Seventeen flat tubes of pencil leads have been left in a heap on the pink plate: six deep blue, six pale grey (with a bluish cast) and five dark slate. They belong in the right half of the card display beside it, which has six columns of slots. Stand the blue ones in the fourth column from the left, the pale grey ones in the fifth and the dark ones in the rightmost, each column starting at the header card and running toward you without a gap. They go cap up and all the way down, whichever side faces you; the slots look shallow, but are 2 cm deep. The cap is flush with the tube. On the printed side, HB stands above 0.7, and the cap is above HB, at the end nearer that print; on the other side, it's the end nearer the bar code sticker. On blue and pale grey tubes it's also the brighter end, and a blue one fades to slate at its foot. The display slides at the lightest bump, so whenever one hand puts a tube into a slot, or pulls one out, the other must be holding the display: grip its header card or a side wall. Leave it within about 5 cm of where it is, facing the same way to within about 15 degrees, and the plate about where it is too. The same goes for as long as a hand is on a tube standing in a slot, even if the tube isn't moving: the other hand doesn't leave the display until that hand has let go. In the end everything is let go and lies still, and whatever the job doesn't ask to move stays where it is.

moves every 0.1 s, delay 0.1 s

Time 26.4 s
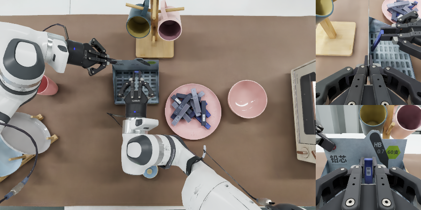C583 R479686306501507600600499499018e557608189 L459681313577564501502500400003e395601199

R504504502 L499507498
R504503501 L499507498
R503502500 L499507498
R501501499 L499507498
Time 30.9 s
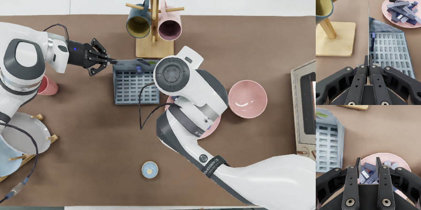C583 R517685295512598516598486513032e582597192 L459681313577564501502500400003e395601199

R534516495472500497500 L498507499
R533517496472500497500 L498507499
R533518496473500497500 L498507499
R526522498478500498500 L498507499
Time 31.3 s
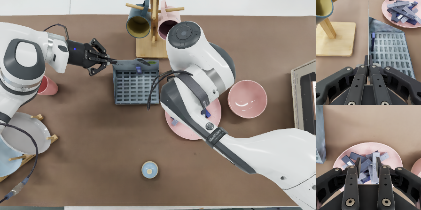C583 R527690293516598488597487518032e581607202 L459681313577564501502500400003e395601199

R520525499484501499500 L498507499
R513519500490502499500 L498507499
R509515498494502498500 L498507499
R507510497497501497500 L498507499
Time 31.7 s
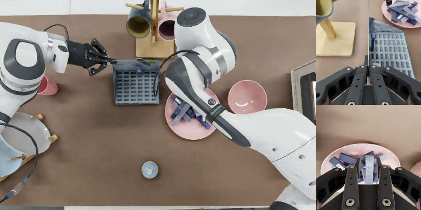C583 R532698294515595473597491521032e580618210 L459681313577564501502500400003e395601199

R506507496499501497500 L498507499
R506503496499501497500 L498507499
R506503496500501497500 L498507499
R506504497500501497500 L498507499
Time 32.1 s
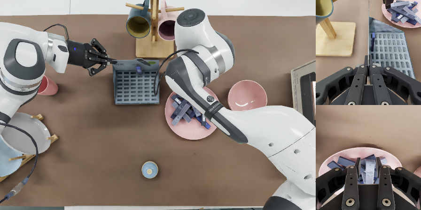C583 R532702293515595471597491521032e580620211 L459681313577564501502500400003e395601199

R506507497500501497500 L498507499
R506506497500501497500 L498507499
R506507498501501497500 L498507499
R507508498501501497500 L498507499
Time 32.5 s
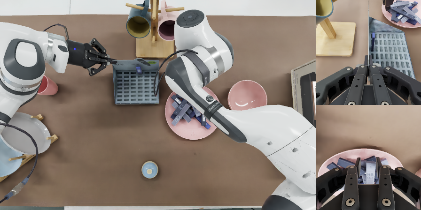C583 R532703293514594470597492521032e580621212 L459681313577564501502500400003e395601199

R507506497501501496500 L498507499
R508504496501501496500 L498507499
R508502496501501496500 L498507499
R509500496501501496500 L498507499
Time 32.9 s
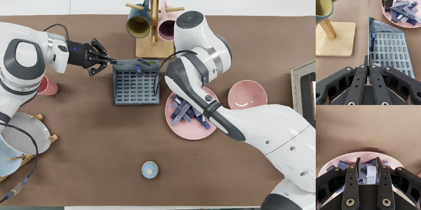C583 R531705294514594470598492521032e580622212 L459681313577564501502500400003e395601199

R509500496501501496500 L498507499
R509500496501501496500 L498507499
R508499496501501496500 L498507499
R507497497501501497500 L498507499
R506495497501501497500 L498507499
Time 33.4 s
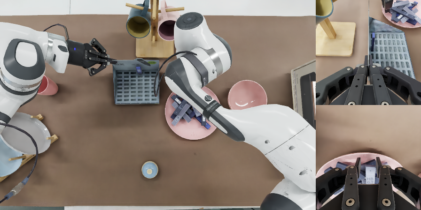C583 R532706293515594470597491521032e580622212 L459681313577564501502500400003e395601199

R504494498 L498507499
R503496499 L498507499
R502498499 L498507499
L498507499
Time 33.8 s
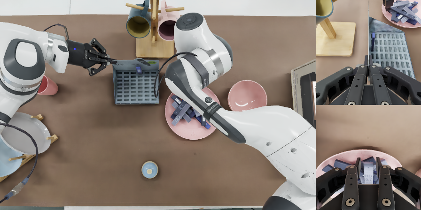C583 R533705293516594470597489520032e580620211 L459681313577564501502500400003e395601199

R501502501 L498507499
R501502502 L498507499
R500501502 L498507499
R500501502 L498507499
R500501502 L498507499
R499501502 L498507499
R499501502 L498507499
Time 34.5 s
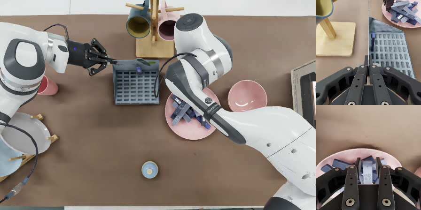C583 R534705292517594470597488519032e580620211 L459681313577564501502500400003e395601199

R499501502 L498507499
R498501502 L498507499
R498501501500500500469 L498507499
R498501501500500500469 L498507499
R499501501500500501469 L498507499
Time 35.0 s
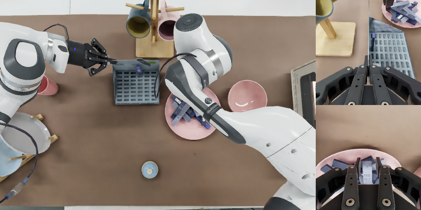C583 R534705292518594471597488520025e580620211 L459681313577564501502500400003e395601199

R499501501500500501483 L498507499
R499501501500500501483 L498507499
R500501501500500500483 L498507499
L498507499
L498507499
L498507499
L498507499
R500490501 L498507499
R500480501 L498507499
R496464498503499501490 L498507499
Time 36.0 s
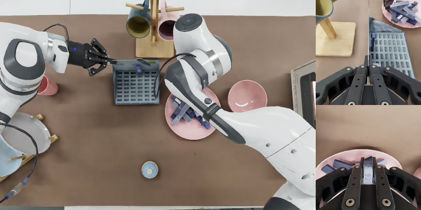C583 R533704293517594471597488520018e580619211 L459681313577564501502500400003e395601199

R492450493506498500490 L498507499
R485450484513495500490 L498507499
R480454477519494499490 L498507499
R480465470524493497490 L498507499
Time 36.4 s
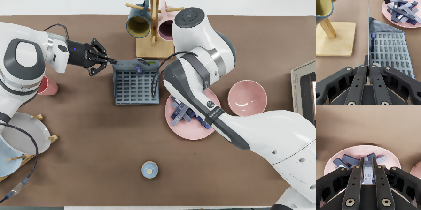C583 R529694295514597480597490520014e580614207 L459681313577564501502500400003e395601199

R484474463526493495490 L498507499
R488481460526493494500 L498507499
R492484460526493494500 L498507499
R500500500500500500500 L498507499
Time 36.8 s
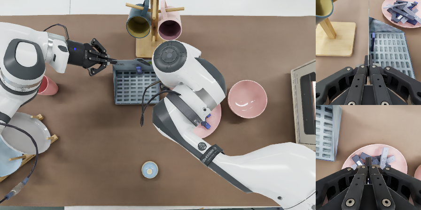C583 R517686291516599507595483525001e581600195 L459681313577564501502500400003e395601199

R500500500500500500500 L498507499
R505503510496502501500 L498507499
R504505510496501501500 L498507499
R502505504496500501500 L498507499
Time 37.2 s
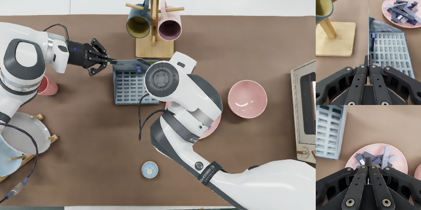C583 R515685289517598514595480524001e581596190 L459681313577564501502500400003e395601199

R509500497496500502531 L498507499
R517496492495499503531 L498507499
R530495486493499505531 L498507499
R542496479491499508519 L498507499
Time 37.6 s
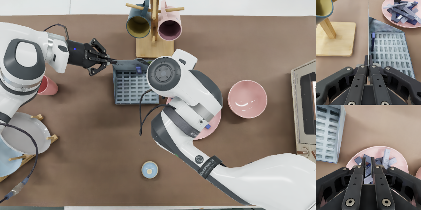C583 R516686291516598512595482524019e581597192 L459681313577564501502500400003e395601199

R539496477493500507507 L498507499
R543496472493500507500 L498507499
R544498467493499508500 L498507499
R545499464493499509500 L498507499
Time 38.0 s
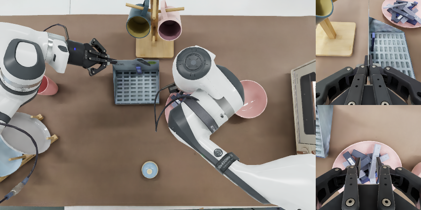C583 R527686289509599506596489525032e586594189 L459681313577564501502500400003e395601199

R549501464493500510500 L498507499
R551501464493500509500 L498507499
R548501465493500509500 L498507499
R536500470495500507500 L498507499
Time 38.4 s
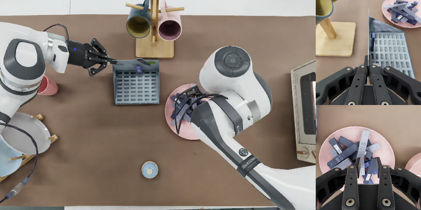C583 R539688284501600498596499526032e592589183 L459681313577564501502500400003e395601199

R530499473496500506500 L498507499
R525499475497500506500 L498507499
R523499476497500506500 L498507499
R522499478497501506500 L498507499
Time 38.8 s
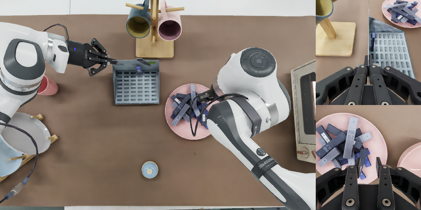C583 R547689280497600494596504527032e594586179 L459681313577564501502500400003e395601199

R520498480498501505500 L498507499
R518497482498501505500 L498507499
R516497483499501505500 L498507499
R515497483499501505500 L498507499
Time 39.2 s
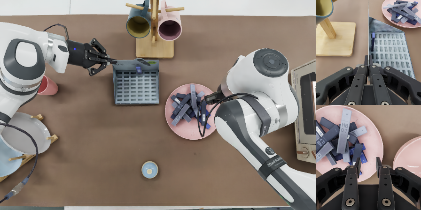C583 R551689278494599492596508527032e595585177 L459681313577564501502500400003e395601199

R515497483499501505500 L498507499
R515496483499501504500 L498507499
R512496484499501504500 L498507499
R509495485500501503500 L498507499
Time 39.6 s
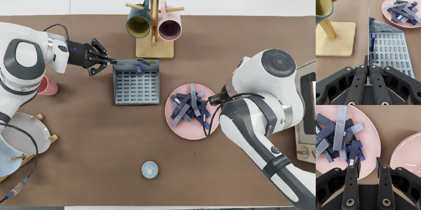C583 R554690277493599490596510527032e596585176 L459681313577564501502500400003e395601199

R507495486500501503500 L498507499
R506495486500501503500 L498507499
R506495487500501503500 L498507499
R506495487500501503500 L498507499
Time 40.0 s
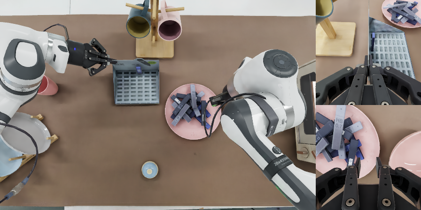C583 R555690276492599490596510527032e596584175 L459681313577564501502500400003e395601199

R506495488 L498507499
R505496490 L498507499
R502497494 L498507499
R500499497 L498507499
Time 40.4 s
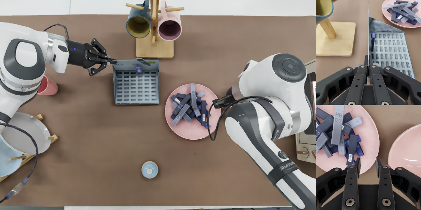C583 R556689274490599490596512526032e596583172 L459681313577564501502500400003e395601199

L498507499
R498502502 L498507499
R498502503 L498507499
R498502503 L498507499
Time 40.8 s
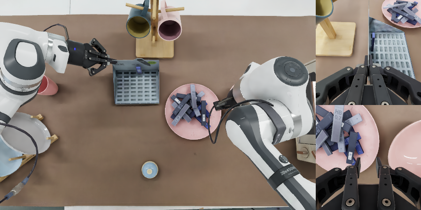C583 R557688272490599491596512526032e595582170 L459681313577564501502500400003e395601199

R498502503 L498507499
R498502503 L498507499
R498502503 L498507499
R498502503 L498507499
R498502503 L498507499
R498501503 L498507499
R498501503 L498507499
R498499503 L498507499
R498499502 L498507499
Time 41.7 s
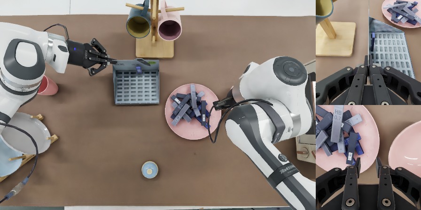C583 R556689273490599491596512526032e596583171 L459681313577564501502500400003e395601199

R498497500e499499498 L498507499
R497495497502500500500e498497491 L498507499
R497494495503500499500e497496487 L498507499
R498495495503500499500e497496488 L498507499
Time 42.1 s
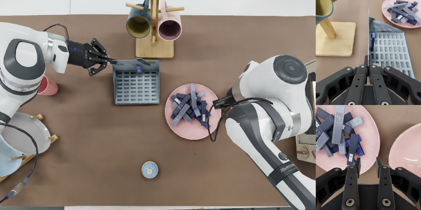C583 R556689274489599491596513526032e596583171 L459681313577564501502500400003e395601199

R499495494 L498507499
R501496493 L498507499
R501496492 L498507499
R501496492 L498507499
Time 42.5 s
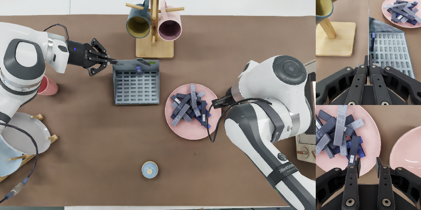C583 R555688274489599492596513526032e595583171 L459681313577564501502500400003e395601199

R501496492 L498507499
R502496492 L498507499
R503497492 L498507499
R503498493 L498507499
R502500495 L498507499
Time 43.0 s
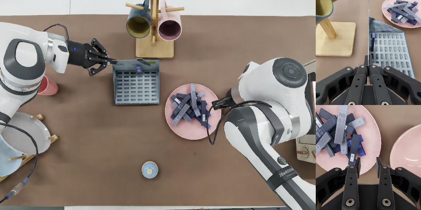C583 R555687273490599493596511527032e595582169 L459681313577564501502500400003e395601199

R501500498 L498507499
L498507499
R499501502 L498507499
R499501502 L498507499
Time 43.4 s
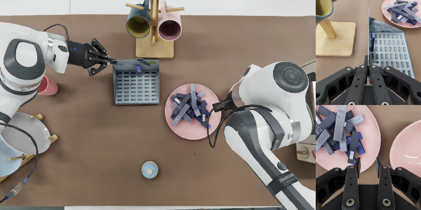C583 R556687272491599494596511526032e595582168 L459681313577564501502500400003e395601199

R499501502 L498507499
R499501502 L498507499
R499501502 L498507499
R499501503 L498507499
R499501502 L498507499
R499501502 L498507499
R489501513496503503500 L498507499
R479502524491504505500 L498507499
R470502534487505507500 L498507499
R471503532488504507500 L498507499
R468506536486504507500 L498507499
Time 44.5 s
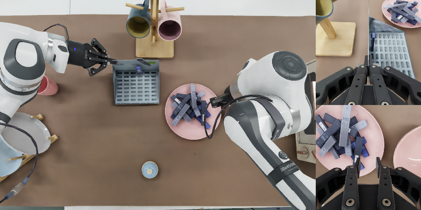C583 R552686276487599489597515521032e596584174 L459681313577564501502500400003e395601199

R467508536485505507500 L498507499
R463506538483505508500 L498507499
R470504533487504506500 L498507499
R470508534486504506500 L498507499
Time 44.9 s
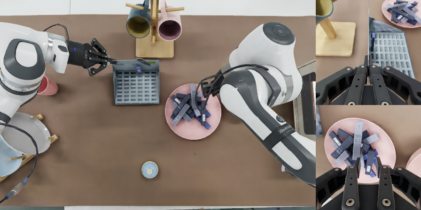C583 R543688285479595478596524514032e597593190 L459681313577564501502500400003e395601199

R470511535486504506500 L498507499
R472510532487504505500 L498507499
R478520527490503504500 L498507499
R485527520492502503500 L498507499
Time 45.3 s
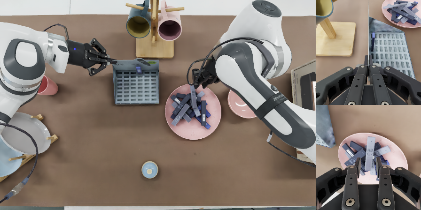C583 R535690293472591468595531506032e596605204 L459681313577564501502500400003e395601199

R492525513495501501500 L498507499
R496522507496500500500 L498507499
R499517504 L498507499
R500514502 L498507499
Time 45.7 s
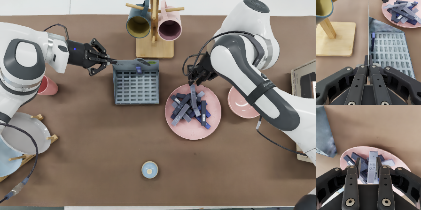C583 R533698296469588465594534503032e595614210 L459681313577564501502500400003e395601199

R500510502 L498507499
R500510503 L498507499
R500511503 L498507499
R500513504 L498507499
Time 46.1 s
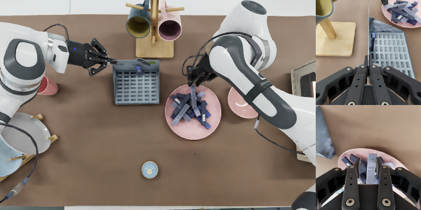C583 R532700296469588463594534503032e595616211 L459681313577564501502500400003e395601199

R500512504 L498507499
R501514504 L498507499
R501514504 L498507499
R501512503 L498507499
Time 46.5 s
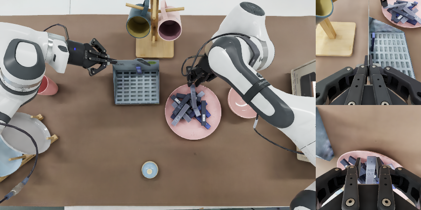C583 R532702296469588463594534502032e595616212 L459681313577564501502500400003e395601199

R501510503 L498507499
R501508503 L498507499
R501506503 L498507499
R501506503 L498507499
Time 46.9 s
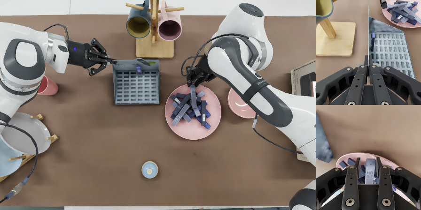C583 R532704296469588463594534502032e594617212 L459681313577564501502500400003e395601199

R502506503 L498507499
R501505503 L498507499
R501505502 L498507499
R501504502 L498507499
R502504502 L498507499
